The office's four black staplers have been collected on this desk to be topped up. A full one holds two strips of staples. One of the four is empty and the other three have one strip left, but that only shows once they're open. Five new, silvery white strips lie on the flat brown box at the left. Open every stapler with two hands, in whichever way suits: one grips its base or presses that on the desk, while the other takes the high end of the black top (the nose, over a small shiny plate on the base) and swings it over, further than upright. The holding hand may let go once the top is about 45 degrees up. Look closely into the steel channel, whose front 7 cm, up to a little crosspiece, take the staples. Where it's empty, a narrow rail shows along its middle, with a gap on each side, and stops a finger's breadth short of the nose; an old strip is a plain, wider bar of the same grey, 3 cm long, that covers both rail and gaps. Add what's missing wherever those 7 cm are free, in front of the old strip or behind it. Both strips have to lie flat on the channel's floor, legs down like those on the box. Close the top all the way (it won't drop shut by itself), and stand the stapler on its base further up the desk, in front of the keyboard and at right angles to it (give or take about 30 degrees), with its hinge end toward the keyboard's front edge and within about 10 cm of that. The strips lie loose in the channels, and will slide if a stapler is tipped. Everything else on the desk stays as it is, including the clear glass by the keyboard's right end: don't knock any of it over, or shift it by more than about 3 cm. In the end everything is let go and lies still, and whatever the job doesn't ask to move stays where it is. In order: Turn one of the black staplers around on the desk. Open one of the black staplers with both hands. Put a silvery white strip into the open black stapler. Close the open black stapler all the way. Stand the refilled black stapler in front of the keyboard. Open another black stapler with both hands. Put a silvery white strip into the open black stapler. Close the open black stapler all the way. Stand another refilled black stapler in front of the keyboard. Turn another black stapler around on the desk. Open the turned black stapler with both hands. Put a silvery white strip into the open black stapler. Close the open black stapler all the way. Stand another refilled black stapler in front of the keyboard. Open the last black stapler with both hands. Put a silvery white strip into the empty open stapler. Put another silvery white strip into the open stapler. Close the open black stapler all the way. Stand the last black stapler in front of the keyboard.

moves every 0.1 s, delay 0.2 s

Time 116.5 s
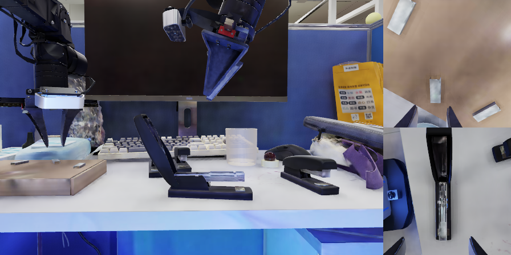C502 R507494341465594500510503599055 L433514374507600497420504440027

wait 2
L500506501500500500495
L501510501500500500495
L501511503
L500509503
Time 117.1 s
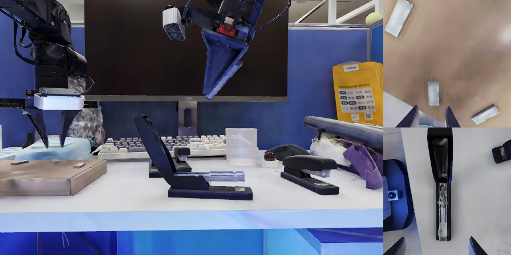C502 R506493341465594500510503599055 L433516374506600496420503440023

L500508503502500499500
L501507503
L501506503
L501507502
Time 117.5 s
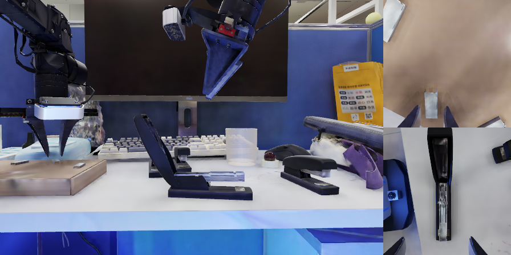C502 R506493341465594500510503599055 L433520374507600497420503441023

L502505502
L502502503
L501501502
hold
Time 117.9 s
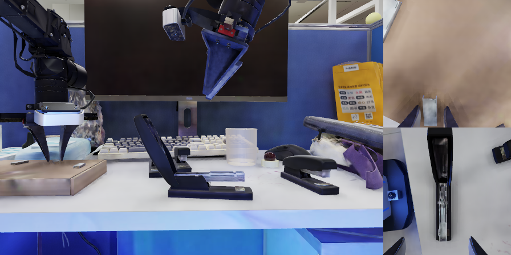C502 R506494341465594500510503599055 L433522374507600497420504441023

L501500502
L502500502
L502500501
hold
hold
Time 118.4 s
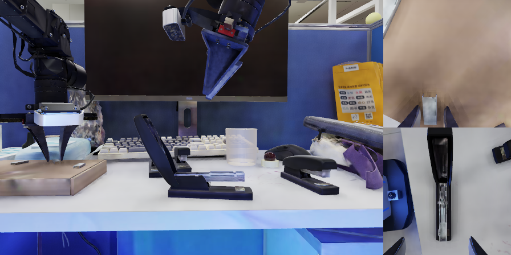C502 R506494341465594500510503599055 L432522375507600498420504440023

hold
hold
R511503499500500501500 L500500500500500500478
R521505497501500503500 L500500500500500500478
R536506497502500505500 L500500500500500500492
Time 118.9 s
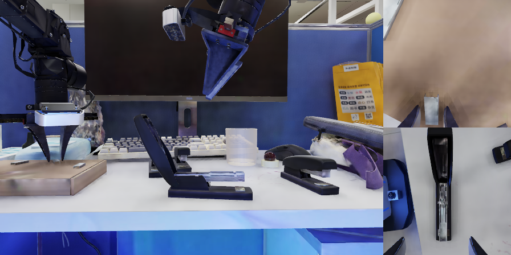C502 R507495340465593499509504599055 L433522375507600498420505440010

R543505498503499507500 L500500500500500500492
R546507498503499508500 L500493500500500500492
R545508497503498508500 L500486500
R545508496503498508500 L503481487500499500492
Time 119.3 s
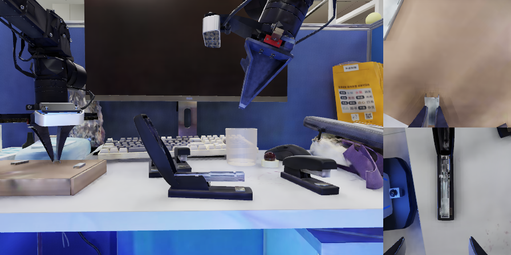C502 R524498339458591500511505599055 L433521375507600498420505440009

R545508496503498508500 L506480473499498500492
R546509496503498508500 L521479461500491500492
R546509495503497508500 L533479457501485500492
R536507495502497506500 L544484457502481500492
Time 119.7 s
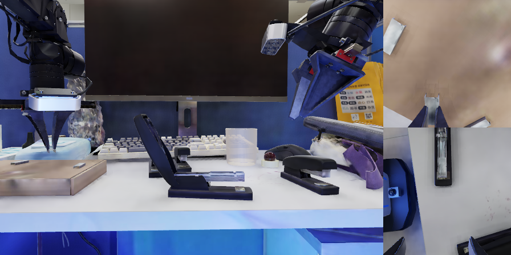C502 R543502337449586501511505599055 L435513365507600498422504438009

R526505494501497505500 L546489459502479500492
R511503495500498503500 L548493462502479500492
R502502496 L549494464501479500492
R499500497 L551495466501478500492
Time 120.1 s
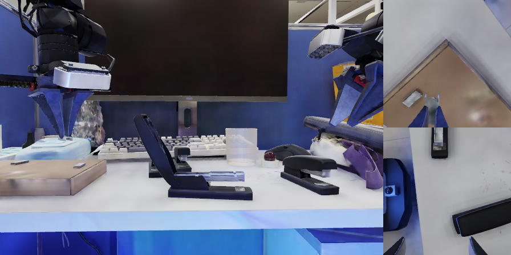C502 R555504337444583503509503600055 L454508348508600501437506423009

R498500497 L552496468501478501492
R498500498 L556497475502478501492
R498500498 L559497480502478500492
L560501495502477500492
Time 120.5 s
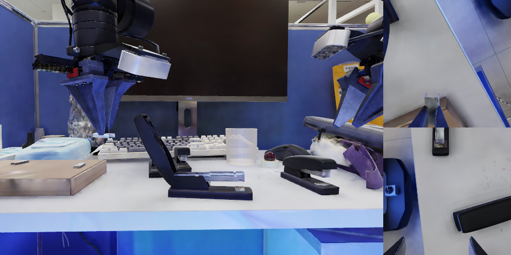C502 R555505336444583503509503600055 L475505334507600504456507410009

L560507505501477501492
L549519524500480501492
L539528536500483501492
L522528537500489502492
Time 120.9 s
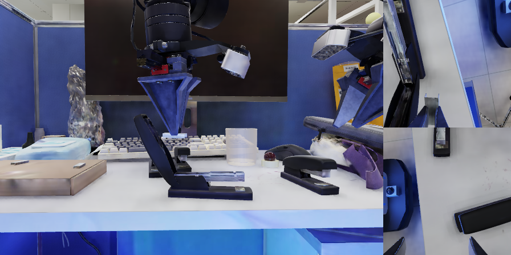C502 R554505336444583502509503600055 L499507335507599507478509403009

L510523530501494502492
L502511516
L500504507
L500501503
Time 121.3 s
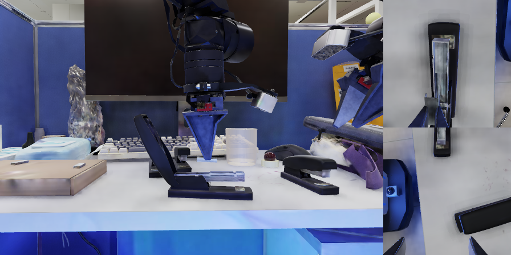C502 R554505336444583502509503600055 L505517346505600508488508401009

L500502502
L499502502
L499502502
L500501501
L500501501
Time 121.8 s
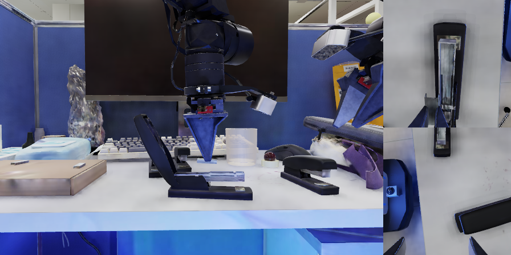C502 R554505336444583502509503600055 L505516347505600508488509401009

hold
hold
L502504497
L503507494500501499492
L504507493
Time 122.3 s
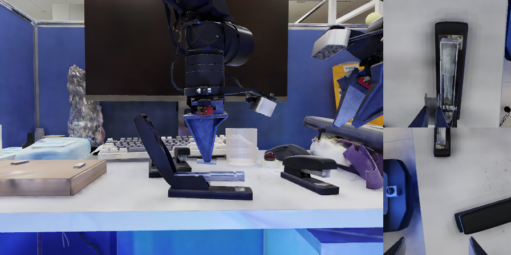C502 R554505336444583502509503600055 L505517347504600508489509401009

L504501496
L503500498
L502503498
L502503497
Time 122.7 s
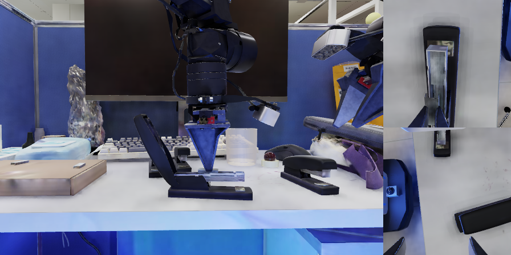C502 R554505336444583502509503600055 L505520345504600509488509401010

L502502496
L501502495
L501503494
L501503493
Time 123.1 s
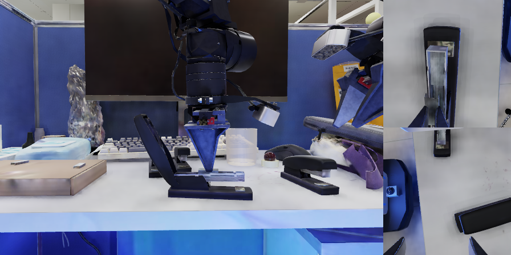C502 R554505336444583502509503600055 L505520345505599510488510401010

L501504492
L501504492
L500503493
L500503494
